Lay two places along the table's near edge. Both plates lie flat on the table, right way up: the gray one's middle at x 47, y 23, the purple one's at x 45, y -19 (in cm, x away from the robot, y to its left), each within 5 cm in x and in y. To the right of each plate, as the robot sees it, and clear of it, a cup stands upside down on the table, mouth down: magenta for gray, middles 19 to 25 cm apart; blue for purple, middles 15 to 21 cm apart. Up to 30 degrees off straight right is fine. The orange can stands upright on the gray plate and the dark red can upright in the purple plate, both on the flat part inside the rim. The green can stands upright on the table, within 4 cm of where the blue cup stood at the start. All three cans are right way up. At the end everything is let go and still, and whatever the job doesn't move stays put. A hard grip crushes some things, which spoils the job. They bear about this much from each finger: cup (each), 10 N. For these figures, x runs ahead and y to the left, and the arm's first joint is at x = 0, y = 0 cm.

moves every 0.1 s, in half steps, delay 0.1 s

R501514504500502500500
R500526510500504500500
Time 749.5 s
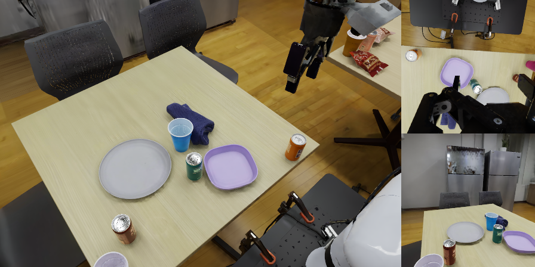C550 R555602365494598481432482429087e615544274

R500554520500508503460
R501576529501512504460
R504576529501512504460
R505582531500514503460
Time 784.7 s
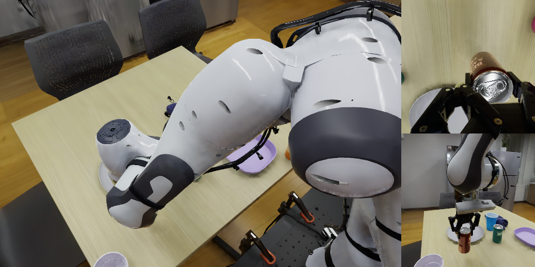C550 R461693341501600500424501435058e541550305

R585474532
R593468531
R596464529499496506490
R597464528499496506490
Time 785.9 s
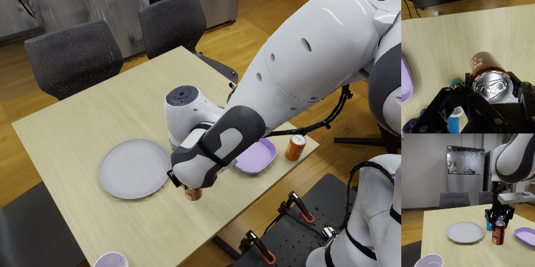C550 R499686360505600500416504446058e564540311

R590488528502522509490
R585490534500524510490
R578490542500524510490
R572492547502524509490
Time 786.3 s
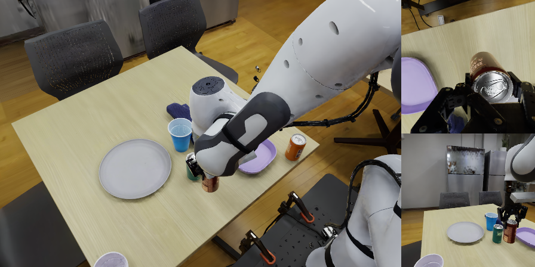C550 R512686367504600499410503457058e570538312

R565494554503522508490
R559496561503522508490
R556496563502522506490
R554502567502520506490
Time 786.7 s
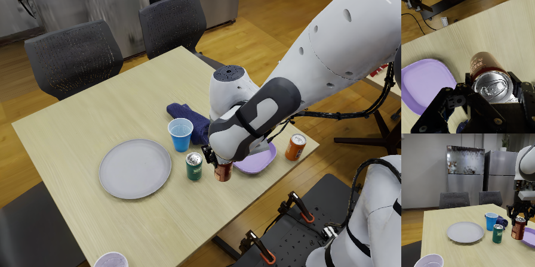C550 R522686376503600499405503469058e573538314

R552506574502518506490
R550514575502516506490
R551522579501512504490
R550528582502508503490
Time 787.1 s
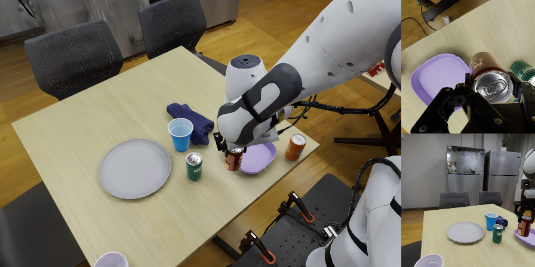C550 R531686386501600499402501479058e572539317

R549532583504504502490
R550536585
R553538585
R552536584
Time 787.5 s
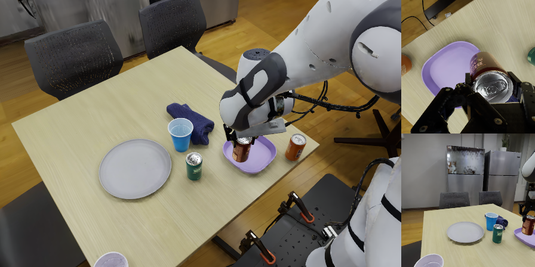C550 R539690398501600499402501482058e567542322

R545544578
R535548568
R527548557
R517538540
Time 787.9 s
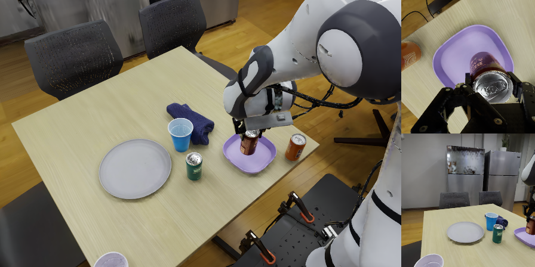C550 R546695407501600498402501482058e562546329

R509538528
R501536519
R501536514
R501534512
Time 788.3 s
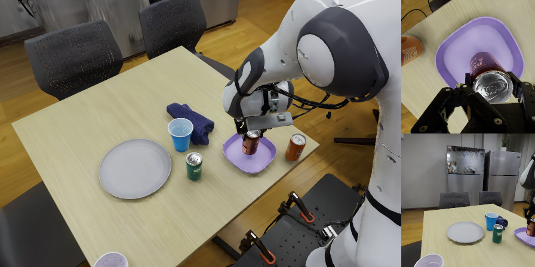C550 R547700410502600498402502482058e559549333

R502530513
R501522512
R501520512
R500520510505498504490
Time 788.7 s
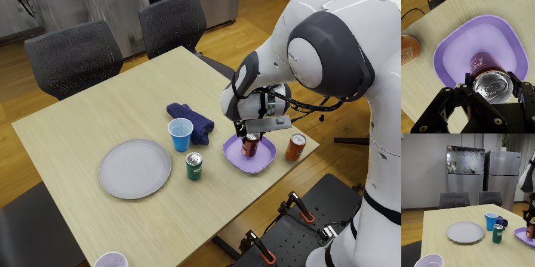C550 R547703410502600498402502481058e557551336

R502522509504498505490
R502518509
R503514508
R502508509505500504490
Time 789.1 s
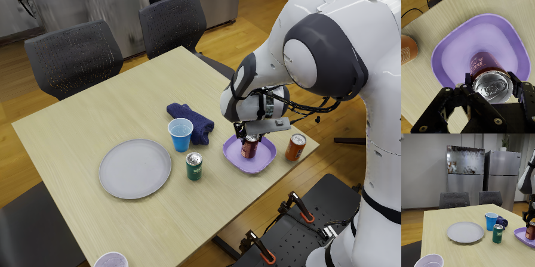C550 R548705410502600497402501481058e556552337

R500506507505500504490
R500504507505498504490
R500504507505498504490
R502504503
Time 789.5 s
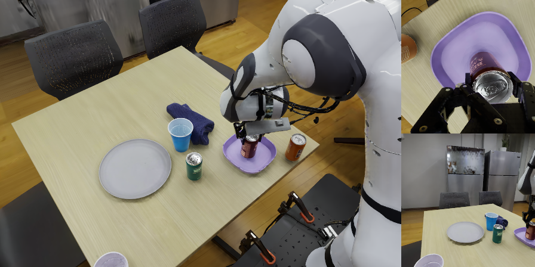C550 R547706411501600499402501481058e556553338

hold
hold
R502500496
R501498494
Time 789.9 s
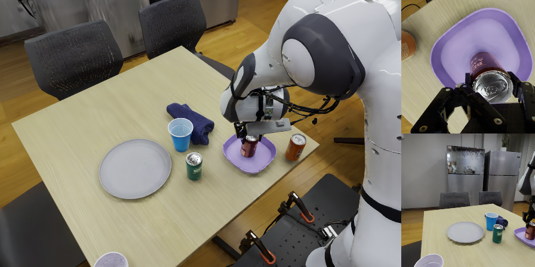C550 R548706412500600500402500481058e556553339

R501498494
R499498496
R500496497
R499496498
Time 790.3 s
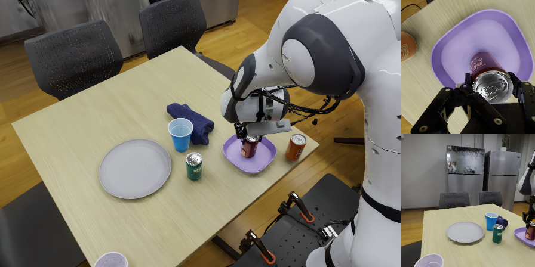C550 R548706411500600500402500481058e556553338

R499496498
R499496498
R499496498
R499496498
R499496498
R499496498
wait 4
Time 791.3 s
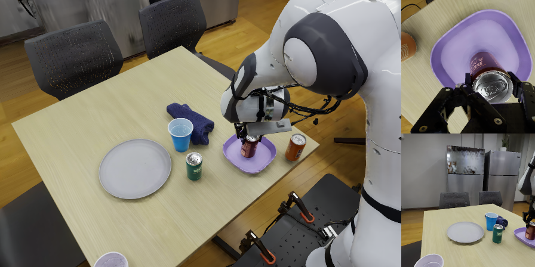C550 R548706411500600500402500481058e557553338

hold
R500500500500500500530
R500500500500500500530
R500500500500500500530
R502500499499500498522
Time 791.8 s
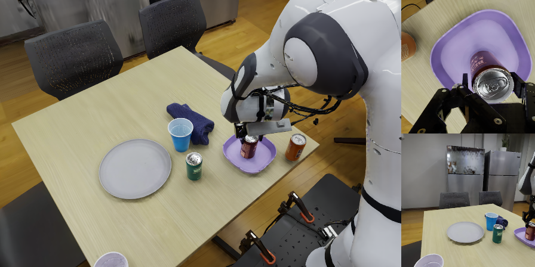C550 R547705411500600500402500481074e557552338

R503490498499500498513
R503480498499500498505
R501454494
R498432487494504499500
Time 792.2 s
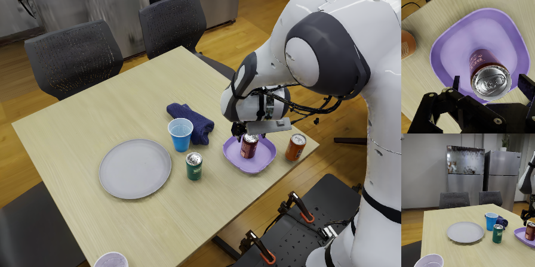C550 R547703412500600501402500480087e558551336

R478430464487510502500
R461436444479514505500
R466456448484512505500
R463476443481514504500
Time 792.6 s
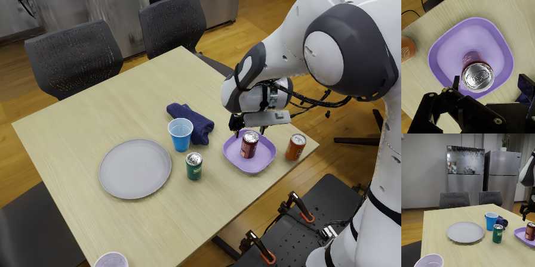C550 R542694407497600495401496484087e561547331

R460490435477516502500
R451498427472520503500
R460502445478516504500
R452502446479518505500
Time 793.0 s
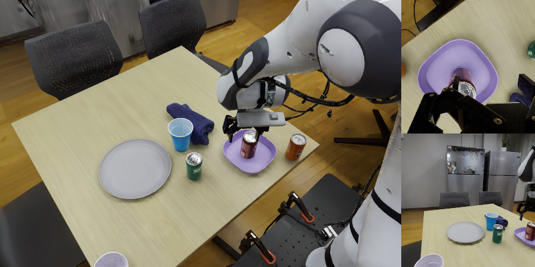C550 R536693397494599485401492491087e563545328

R447500442476520508500
R436500433473522507500
R449498451479516505500
R446498450478516504500
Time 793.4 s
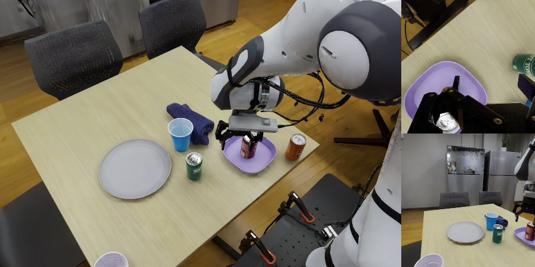C550 R528693388488596475401488499087e563545327

R442498445475518506500
R434498437470522507500
R447498455478518504500
R447500455478518504500
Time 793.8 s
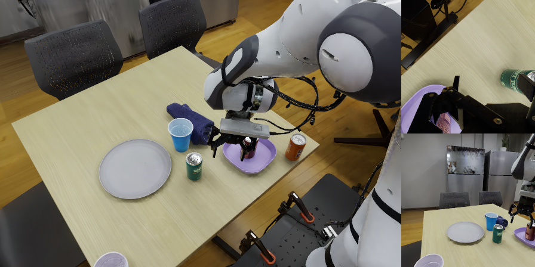C550 R521692379483592465402484508087e562545326

R440502449476520505500
R432502438470522507500
R448504456478516504500
R448506454477516502500
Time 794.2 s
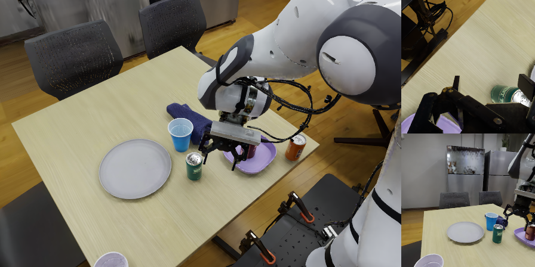C550 R512691370476587458403481517087e561545326

R445508449475518503500
R435510439469520505500
R450512455475516503500
R451514454474518502500
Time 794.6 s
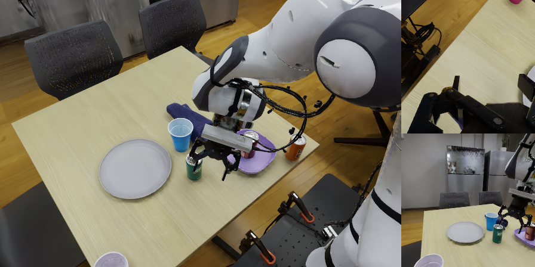C550 R504691361469581450406479526087e559545326

R444512451472520503500
R435510441471520504500
R451512457477516502500
R448512454474516502500
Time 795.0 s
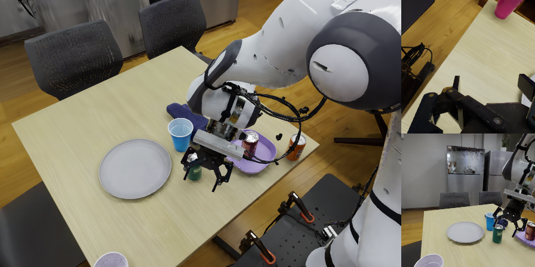C550 R497691353462574445409479535087e557547327

R445512449472518503500
R435512439468520504500
R450514455474516502500
R448522454474516502500
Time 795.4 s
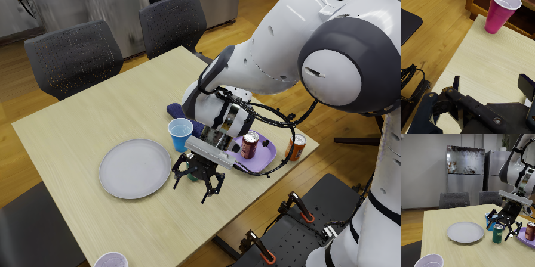C550 R489691344456566440412481543087e554548327

R444526451471518504500
R436530443468522507500
R450528460475516503500
R450536460474514505500
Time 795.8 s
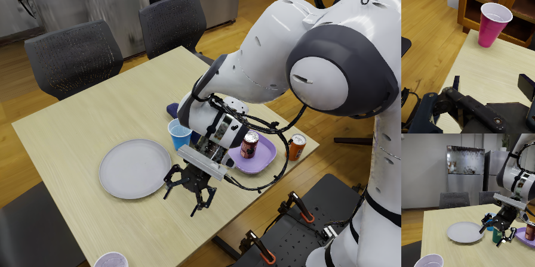C550 R482693336449558437417484553087e550551329

R445540459473516507500
R434546451470518510500
R448542464476514508500
R446546460475514506500
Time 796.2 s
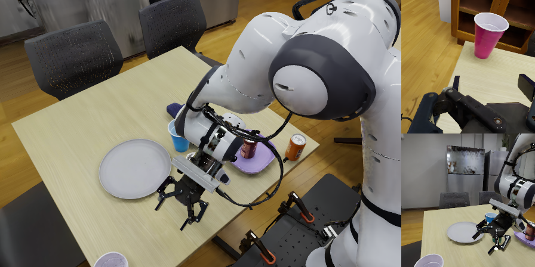C550 R475696328442549435421487560087e545555331

R441546457473516507500
R433548450470518510500
R447544462476514508500
R450544465476514508500
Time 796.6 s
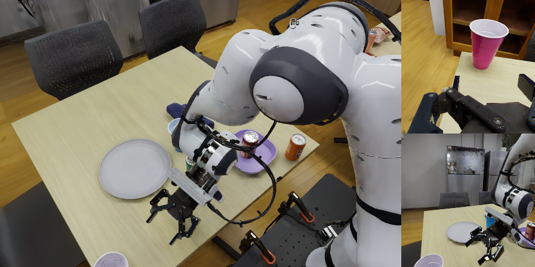C550 R468701320436540434426492567087e540562334

R451540471478514507500
R453536473478514507500
R458534476480512507500
R463530480482510506500
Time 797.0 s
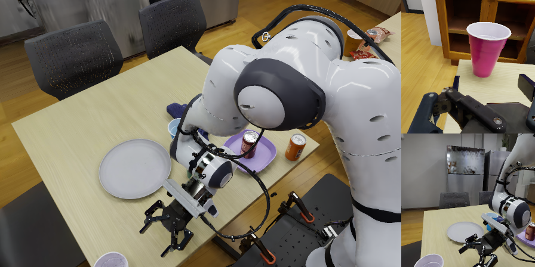C550 R463704315432533435430495571087e535567337

R468526487486508505500
R472524489486508505500
R474520492488508504500
R476520491488508504500
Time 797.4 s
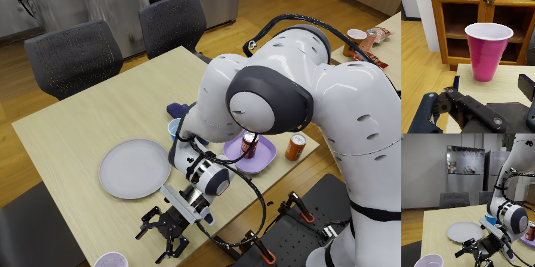C550 R460706312430530435432497573087e533571338

R476520491488506504500
R476520491488506504500
R480518493490506503500
R483516497490506503500
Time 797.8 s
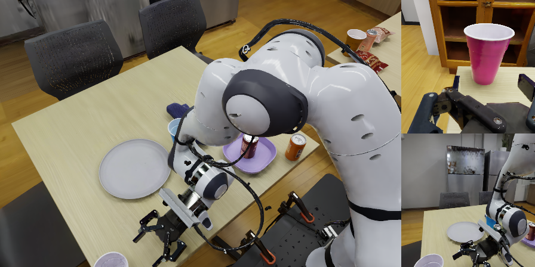C550 R458707311428527436433498574087e532573339

R487514499492504503500
R487512502492504503500
R488510504494504502500
R488510501494504502500
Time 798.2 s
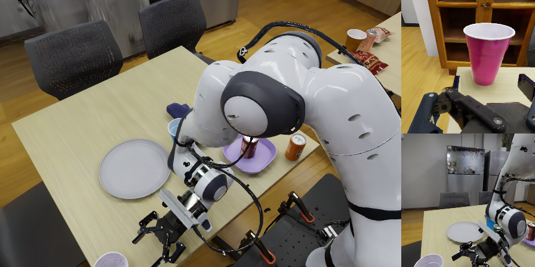C550 R458708310428526436433499574087e531575339

R491510502494504502500
R494510499
R497506500
hold
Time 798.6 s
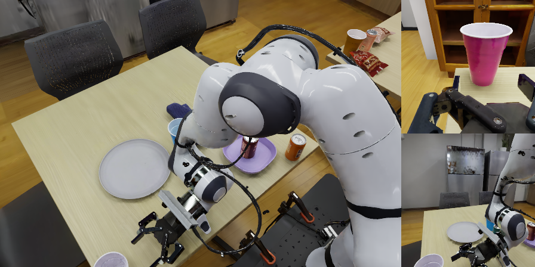C550 R457709310427524437435500576087e531577341

hold
R500496500
R500496500
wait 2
R496498495
R487500489
R471504477
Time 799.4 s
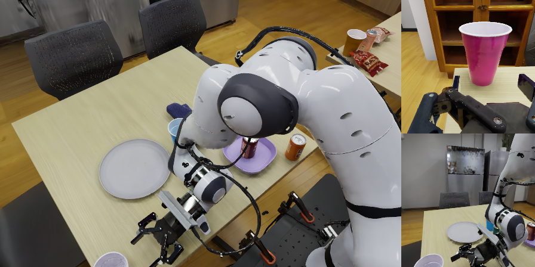C550 R456709310426523437435500576087e530577341

R457510465
R448520456
R448528454505496496500
R455532459504496495500
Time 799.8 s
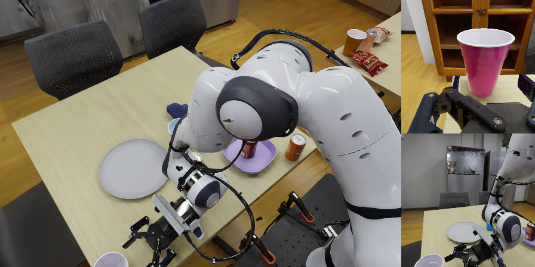C550 R449708305426522437435500576087e528578339

R463532467504498495500
R469532475504500495500
R476530481
R478528484
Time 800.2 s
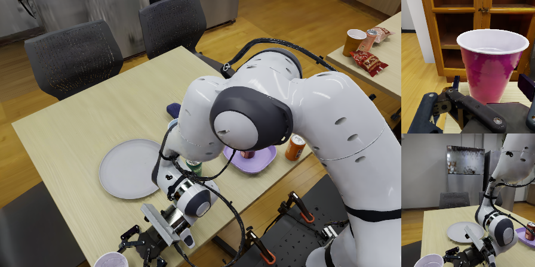C550 R444710300426523437435499576087e526580337

R482526486
R486522488
R486522488
R486522488
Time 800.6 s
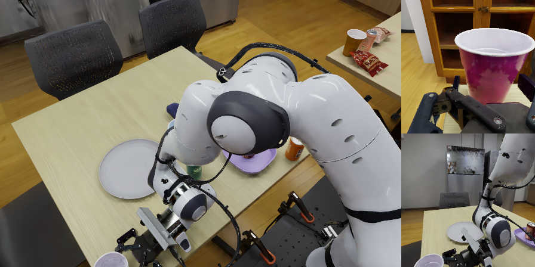C550 R442711299426523437435499576087e524582336

R485522486
R489522488
R494520492
R496520495
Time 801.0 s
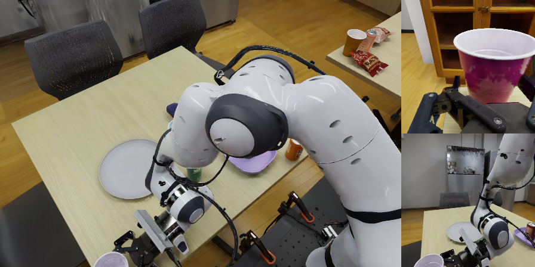C550 R440712297426523437435499576087e524583336

R498518497
R499518498
R499518498
R499514496
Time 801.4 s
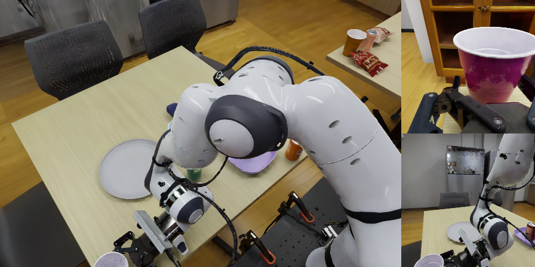C550 R440713297426524437435499576087e523583335

R499510496
R499506498
hold
hold
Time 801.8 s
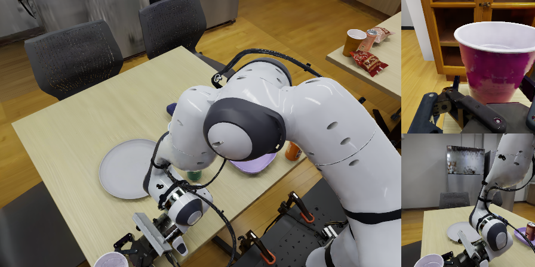C550 R440714297427525437434499576087e523584335

hold
hold
hold
R501498502499500498481
R501498502499500498481
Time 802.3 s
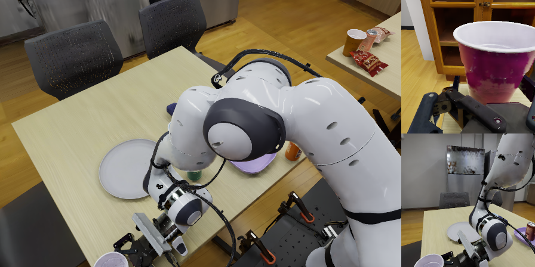C550 R440714297427525437434499576084e523584335

R501498502499500498484
R501498502500500500494
hold
hold
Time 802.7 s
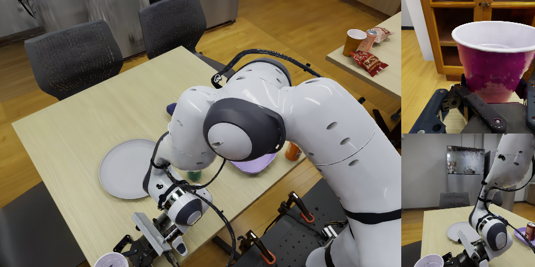C550 R440714297427525437435499576068e523583335

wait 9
R502488499
R502478499
R503456500
R506436501500498497500
R517430510507498490500
R527430520514498482500
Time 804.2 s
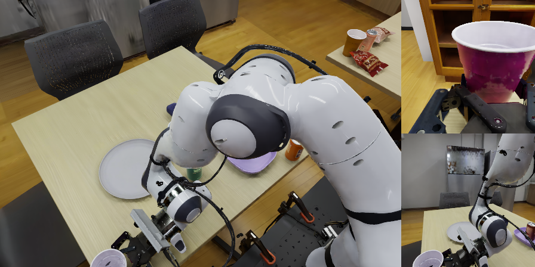C550 R439709299426526437435499576068e525579334

R527448513514498485500
R524462499507496490500
R522480489504496495500
R521496485501496494500
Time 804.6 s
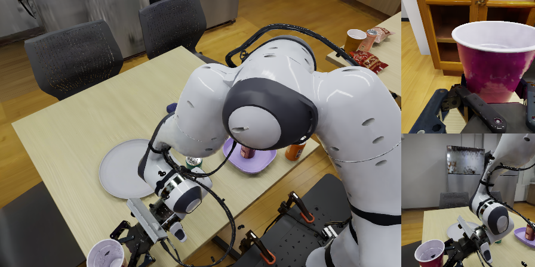C550 R440702302427533440435498576068e529570331

R517504485
R512504486
R507500490
R502496493
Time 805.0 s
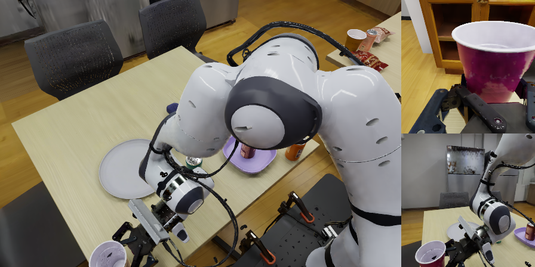C550 R442703301429534439435499576068e529569330

R500496497
R500496500
hold
hold
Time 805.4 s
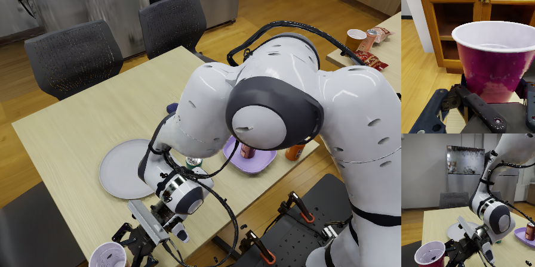C550 R442702300429534438434499575068e529569330

hold
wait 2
R503500508503500498500
R508498514508500494500
R518494531517500485500
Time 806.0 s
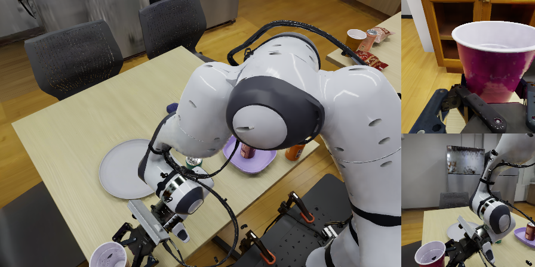C550 R443703301430536439434499575068e530568329

R528488544523500478500
R534482557530500470500
R541476562535498467500
R543472562537498466500
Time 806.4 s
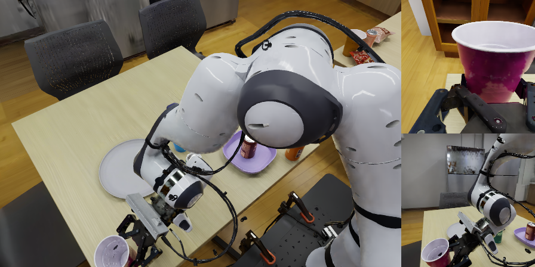C550 R447703309436554445434498575068e534562325

R546472563537498466500
R546474563537500466500
R548478562537500466500
R548480562536500464500
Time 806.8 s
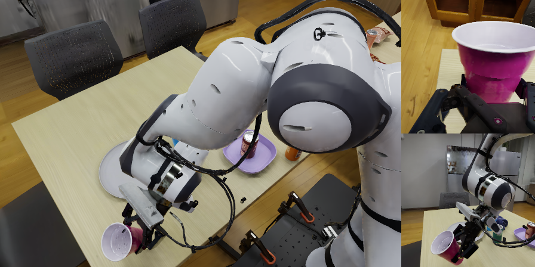C550 R453699320449575458432495574068e539554318

R548482562536500464500
R548484562536500464500
R548488562536500464500
R551492562536500464500
